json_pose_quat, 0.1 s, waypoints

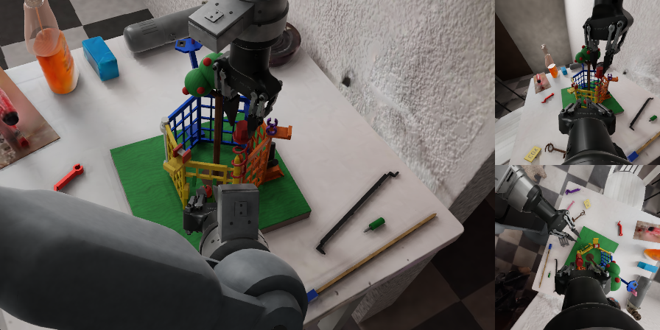R 484 -27 280, 0 1 -100, 88 47 0, 32. L 444 38 209, 80 -15 -59, -25 -97 -8, 17. Camera 66 184 845, 51 -28 -81, -38 -92 8
{"right": {"position": [0.484, -0.027, 0.280], "rotation": [0.001, -0.513, -0.858, -0.003], "gripper": 0.032}, "left": {"position": [0.444, 0.038, 0.209], "rotation": [0.021, 0.881, -0.129, 0.455], "gripper": 0.017}}

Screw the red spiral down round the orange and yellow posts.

{"right": {"position": [0.483, -0.029, 0.280], "rotation": [0.003, -0.300, -0.954, 0.001], "gripper": 0.033}, "left": {"position": [0.443, 0.037, 0.208], "rotation": [0.021, 0.881, -0.131, 0.454], "gripper": 0.018}}
